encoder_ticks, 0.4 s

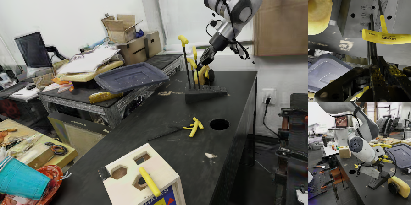R joints -17 23 -19 -125 89 138 -133, 547 -270 144, 64 27 -72, -39 92 0, 8. Camera 231 539 463, 54 -70 -47, -84 -50 -22
1854,2311,1837,623,3061,3614,530,8

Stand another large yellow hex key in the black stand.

1849,2354,1842,642,3090,3606,498,0
